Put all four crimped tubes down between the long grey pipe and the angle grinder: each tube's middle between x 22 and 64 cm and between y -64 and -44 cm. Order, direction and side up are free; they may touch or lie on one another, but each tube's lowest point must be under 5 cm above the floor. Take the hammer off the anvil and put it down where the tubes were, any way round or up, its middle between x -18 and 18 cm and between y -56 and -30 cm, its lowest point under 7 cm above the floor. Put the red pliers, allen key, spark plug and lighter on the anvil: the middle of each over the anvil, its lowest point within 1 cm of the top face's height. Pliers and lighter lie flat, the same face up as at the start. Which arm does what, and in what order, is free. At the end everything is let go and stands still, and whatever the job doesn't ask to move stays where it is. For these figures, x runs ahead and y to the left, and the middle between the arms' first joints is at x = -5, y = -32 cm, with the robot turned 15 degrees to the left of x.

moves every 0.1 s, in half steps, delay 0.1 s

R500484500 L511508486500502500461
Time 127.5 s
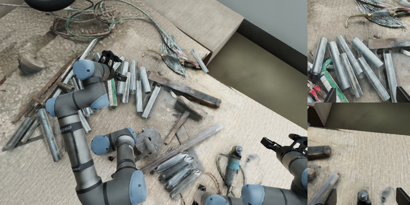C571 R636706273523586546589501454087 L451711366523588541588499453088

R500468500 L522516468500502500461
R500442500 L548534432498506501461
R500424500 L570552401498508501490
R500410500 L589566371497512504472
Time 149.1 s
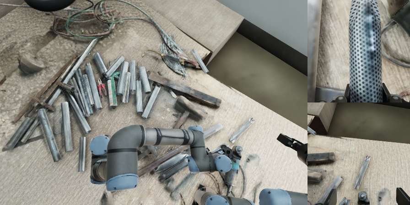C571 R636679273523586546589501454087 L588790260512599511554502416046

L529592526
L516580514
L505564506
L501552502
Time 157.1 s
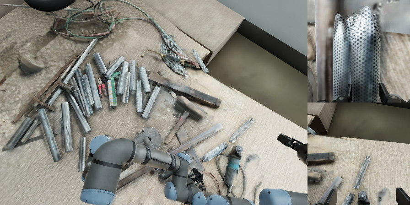C571 R636679273523586546589501454087 L536799242482589541546545423041

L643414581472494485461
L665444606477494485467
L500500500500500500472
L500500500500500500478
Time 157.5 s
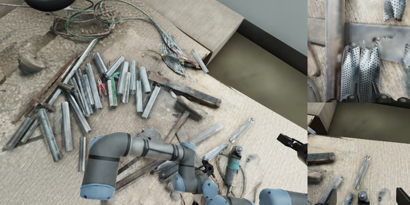C571 R636679273523586546589501454087 L551788249487594530550533420020

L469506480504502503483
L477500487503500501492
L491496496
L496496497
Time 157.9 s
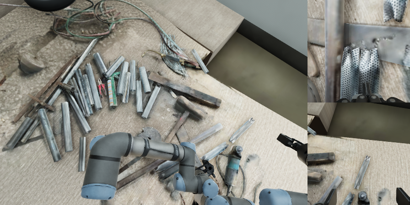C571 R636679273523586546589501454087 L549789248486594531550534420000

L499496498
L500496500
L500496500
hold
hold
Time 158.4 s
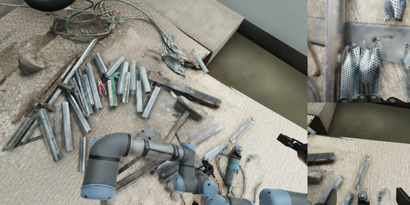C571 R636679273523586546589501454087 L549789248486594531550534420000

hold
hold
hold
L484506490507502505540
L468512481514504509540
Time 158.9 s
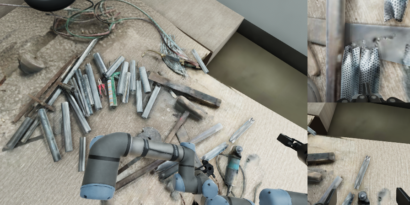C571 R636679273523586546589501454087 L549788248486594531550534420000

L445520468523506515540
L428526456532508519540
L422528454535508520540
L424526454535508520530
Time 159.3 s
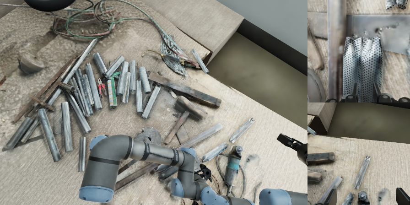C571 R636679273523586546589501454087 L543790244482590539547543423032

L444518466526506516516
L464512478516504510515
L482508487510502506508
L492504493
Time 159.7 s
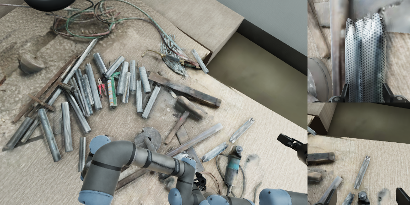C571 R636679273523586546589501454087 L535792240477584550541555427054

L498504496
hold
hold
hold
